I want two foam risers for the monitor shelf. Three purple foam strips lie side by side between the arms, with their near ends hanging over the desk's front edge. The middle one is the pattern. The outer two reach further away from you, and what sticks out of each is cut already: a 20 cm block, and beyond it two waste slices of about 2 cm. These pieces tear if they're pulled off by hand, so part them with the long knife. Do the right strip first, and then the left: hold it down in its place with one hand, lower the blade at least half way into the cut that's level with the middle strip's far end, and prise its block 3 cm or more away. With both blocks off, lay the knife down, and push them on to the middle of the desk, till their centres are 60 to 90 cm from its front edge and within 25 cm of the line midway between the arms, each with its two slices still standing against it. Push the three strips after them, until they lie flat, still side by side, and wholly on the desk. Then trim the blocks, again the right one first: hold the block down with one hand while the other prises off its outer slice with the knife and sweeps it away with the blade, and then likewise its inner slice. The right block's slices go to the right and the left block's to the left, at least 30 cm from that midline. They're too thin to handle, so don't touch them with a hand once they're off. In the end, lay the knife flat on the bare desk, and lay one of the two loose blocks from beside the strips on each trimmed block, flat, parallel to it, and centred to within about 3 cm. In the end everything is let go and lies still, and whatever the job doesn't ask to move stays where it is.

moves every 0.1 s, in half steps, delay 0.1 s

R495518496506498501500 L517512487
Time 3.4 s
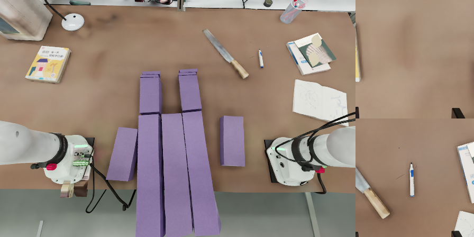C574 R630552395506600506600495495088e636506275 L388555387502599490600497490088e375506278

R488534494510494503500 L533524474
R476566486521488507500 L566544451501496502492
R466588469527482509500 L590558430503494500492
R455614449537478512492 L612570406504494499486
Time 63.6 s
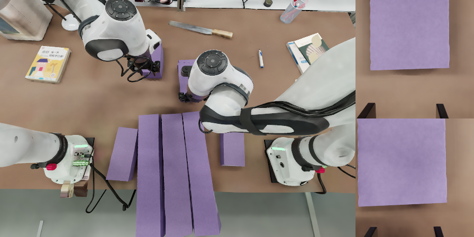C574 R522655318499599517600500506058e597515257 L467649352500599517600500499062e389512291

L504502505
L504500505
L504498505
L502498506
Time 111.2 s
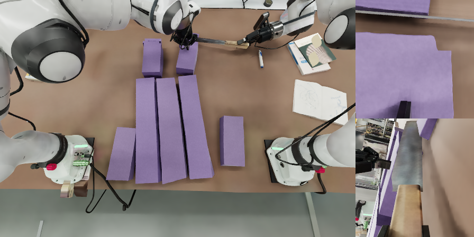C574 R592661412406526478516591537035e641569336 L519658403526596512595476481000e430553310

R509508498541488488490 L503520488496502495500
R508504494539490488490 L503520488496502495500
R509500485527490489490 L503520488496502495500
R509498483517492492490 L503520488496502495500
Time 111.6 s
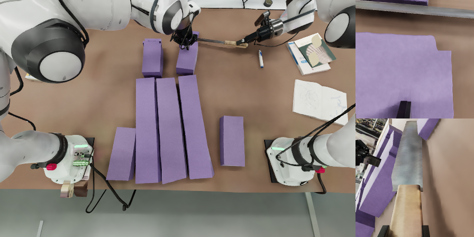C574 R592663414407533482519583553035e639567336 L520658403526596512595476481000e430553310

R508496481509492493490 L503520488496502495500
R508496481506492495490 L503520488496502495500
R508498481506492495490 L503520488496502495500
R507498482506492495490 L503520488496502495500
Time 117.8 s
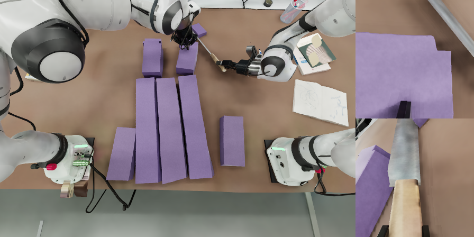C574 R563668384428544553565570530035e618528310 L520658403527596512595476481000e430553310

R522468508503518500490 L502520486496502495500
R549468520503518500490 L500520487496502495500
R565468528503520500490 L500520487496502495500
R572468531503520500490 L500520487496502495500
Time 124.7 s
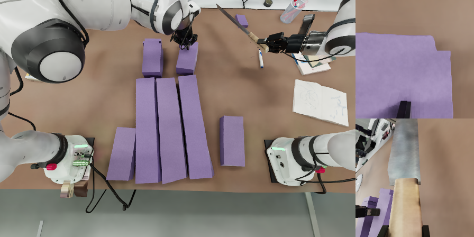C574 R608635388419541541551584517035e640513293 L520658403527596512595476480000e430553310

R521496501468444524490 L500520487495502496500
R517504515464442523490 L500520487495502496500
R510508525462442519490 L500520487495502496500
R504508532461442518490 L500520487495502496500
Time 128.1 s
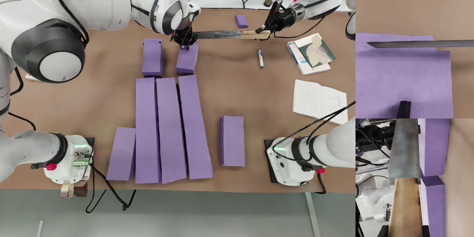C574 R604636401411517458521598496035e649563334 L520658403527596512595476480000e430553310

R496526505 L500520487495502496500
R496520505 L500520487495502496500
R496514505 L500520487495502496500
R496510508 L500520487495502496500
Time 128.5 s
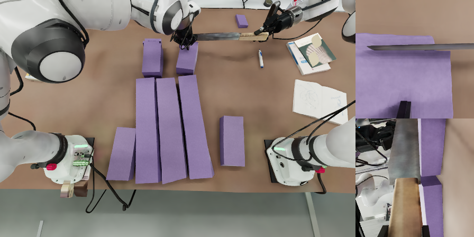C574 R603638401411517458521598495035e649565334 L520658403527596512595476480000e430553310

R499508511 L500520487495502496500
R498508514502504499490 L500520487495502496500
R498508514 L500520487495502496500
R499508516500506500490 L500520487495502496500
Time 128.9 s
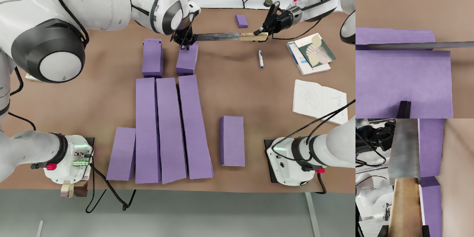C574 R604639402411518458521598496035e649566335 L520658403527596512595476480000e430553310

R499508516500508500490 L500520487495502496500
R499506518500510500490 L500520487495502496500
R499506521500510500490 L500520487495502496500
R499496521498512501490 L500520487495502496500
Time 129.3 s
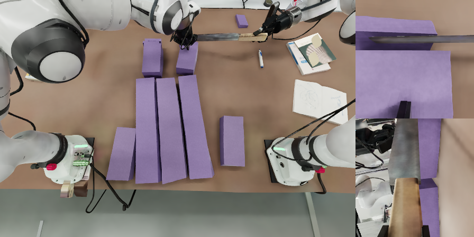C574 R604640403411519459523597496035e649567335 L520658403527596512595476480000e430553310

R496490521500514503490 L500520487495502496500
R496478521500514503490 L500520487495502496500
R493466521500516503490 L500520487495502496500
R492466516498514504490 L500520487495502496500
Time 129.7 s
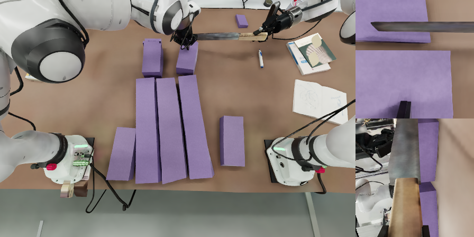C574 R604640404410519461523597496035e650567335 L520658403527596512595476480000e430553310

R494470512500512503490 L500520487495502496500
R493474508500512503490 L500520487495502496500
R492478506498512504490 L500520487495502496500
R492482506498512504490 L500520487495502496500
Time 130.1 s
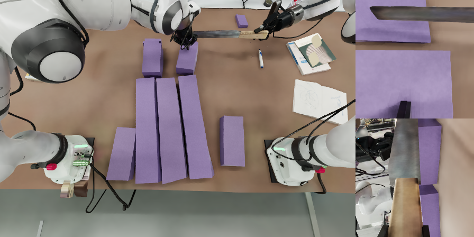C574 R604639406410520462523597496035e650566334 L520658403527596512595476480000e430553310

R492482503498510504490 L500520487495502496500
R494486499497508502490 L500520487495502496500
R497492492496506501490 L500520487
R496500488496504501490 L500520487
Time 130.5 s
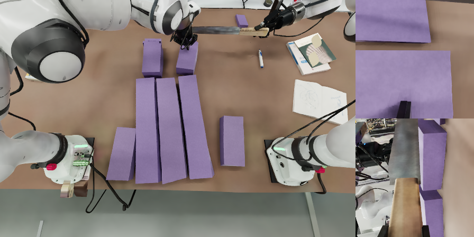C574 R604635408408519465522598496035e650564334 L520658403527596512595476480000e430553310

R497508487 L500520487
R497512490 L500520487
R498512494 L500520487
R499508498 L500520487
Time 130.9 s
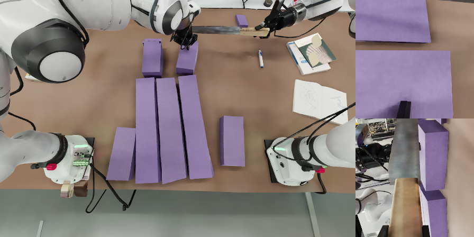C574 R604636406407517466521598493035e650561333 L520658403527596512595476480000e430553310

R498504501 L500520487
R500502503 L500520487
R500502503 L500520487
R500502503 L500520487
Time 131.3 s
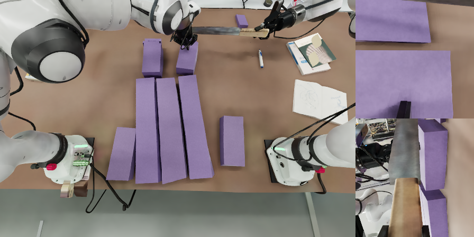C574 R603636406407517466521598493035e650561333 L520658403527596512595476480000e430553310

R500502503 L500520487
R501502504 L500520487
R502502503 L500520487
R502502503 L500520487
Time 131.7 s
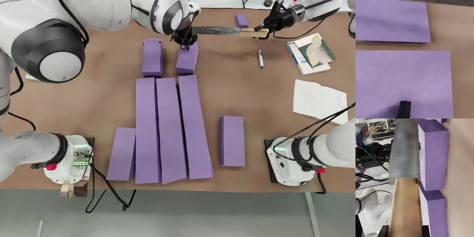C574 R603636406408517466521598494035e649561333 L520658403527596512595476480000e430553310

R504504502 L500520487
R503504500 L500520487
R503506500 L500520487
R502506499 L500520487
R502506499 L500520487
R500504500 L500520487
R500504500 L500520487
L500520487
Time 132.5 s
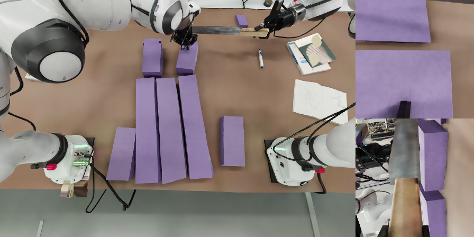C574 R603636406408518466521598494035e649562333 L520658403527596512595476480000e430553310

L500520487
L500520487
R492506499500496500490 L500520487
R482510496499492498490 L500520487
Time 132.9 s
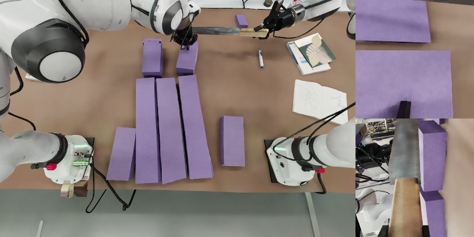C574 R603637406408518466521598494035e649563334 L520658403527596512595476480000e430553310

R471518495499488498490 L500520487
R465522494499484498490 L500520487
R460522488496484498490 L500520487
R462520484496488498490 L500520487
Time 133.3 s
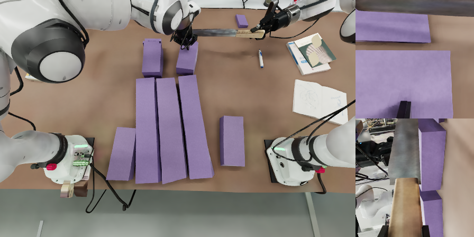C574 R598639406410518462521598496035e647566335 L520658403527596512595476480000e430553310

R463516478496492498490 L500520487
R466510476496494498490 L500520487
R478504482 L500520487
R489500486 L500520487
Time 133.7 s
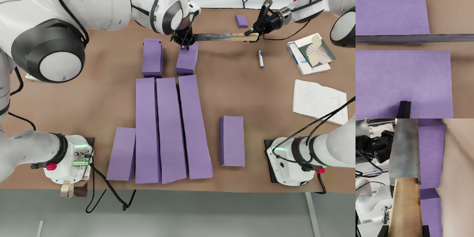C574 R592642404411518458522598496035e644568336 L520658403527596512595476480000e430553310

R490510490 L500520487
R487520493 L500520487
R482538493 L500520487
R478552494498502501490 L500520487
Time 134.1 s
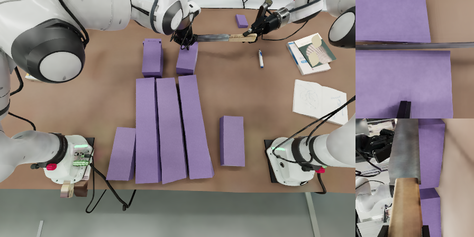C574 R591644404411518457522597496035e643570336 L520658403527596512595476480000e430553310

R479562496501502504490 L500520487
R484566499503502508490 L500520487
R491546502502500506490 L500520487
R495524504 L500520487
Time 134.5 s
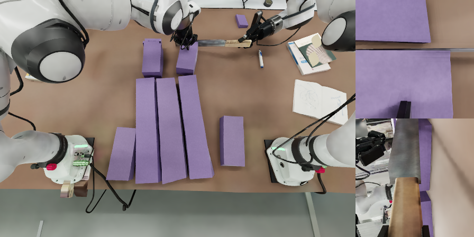C574 R589653403411517458520598496035e643574337 L520658403527596512595476480000e430553310

R498508507 L500520487
R501500507 L500520487
R503504508507500499490 L500520487
R505508509514500499490 L500520487
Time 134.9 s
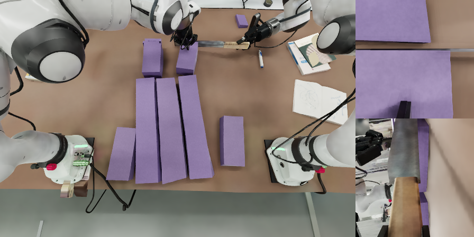C574 R588654403411517457520598498035e643577337 L520658403527596512595476480000e430553310

R507516512527498499490 L500520487
R509520511534496499490 L500520487
R509522508539494498490 L500520487
R509520505540492497490 L500520487
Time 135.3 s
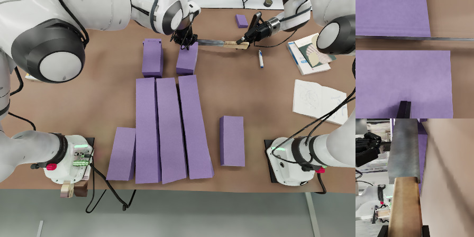C574 R589657406411521460519598511035e643577337 L520658403527596512595476480000e430553310

R508518504541492494490 L500520487
R508512504542492493490 L500520487
R508508501543492490490 L500520487
R510504497543492490490 L500520487
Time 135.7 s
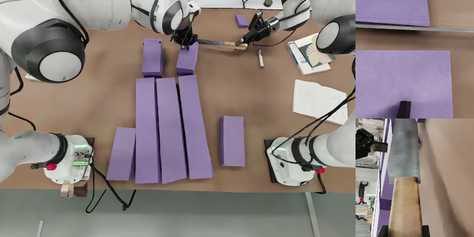C574 R589661409412530463519593531035e641575337 L520658403527596512595476480000e430553310

R511502491541492488490 L500520487
R510502487540494489490 L500520487
R512500483537494489490 L500520487
R513500480535494490490 L500520487
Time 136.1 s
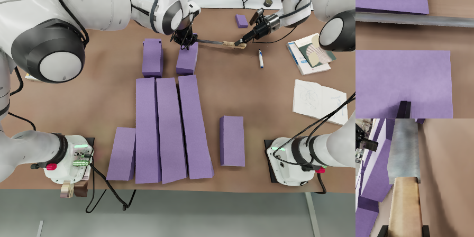C574 R589663412413538468520586548035e639572336 L520658403527596512595476480000e430553310

R512496476524496492490 L500520487
R511492471512496493490 L500520487
R510490470505498494490 L500520487
R511492471504498495490 L500520487
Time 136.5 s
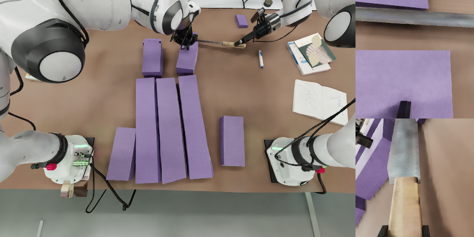C574 R590664413414543471521579557035e638567335 L520658403527596512595476480000e430553310

R510492474504498495490 L500520487
R510492474504498495490 L500520487
R508490474 L500520487
R505492474 L500520487
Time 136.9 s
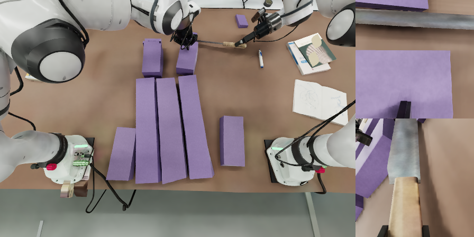C574 R591663413415545472522577560035e638564335 L520658403527596512595476480000e430553310

R502500476 L500520487
R501508479 L500520487
R502514486 L500520487
R502514493 L500520487
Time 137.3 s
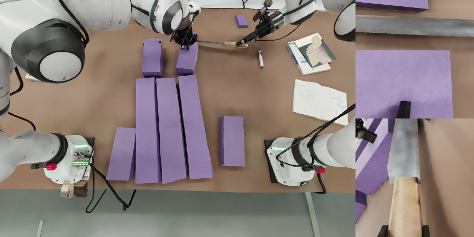C574 R591662409416546472522578559035e637560334 L520658403527596512595476480000e430553310

R500510500 L500520487
R499504506 L500520487
R499502508 L500520487
R499502508 L500520487
